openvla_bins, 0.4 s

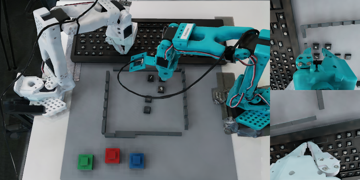R -45 -111 666, 1 42 91, -97 -20 11, 0. L 76 -47 616, 4 41 91, -11 91 -40, 24. Camera 582, -1 -42 -91

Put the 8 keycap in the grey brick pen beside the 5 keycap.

128 128 128 128 128 128 0 155 98 132 130 123 124 63
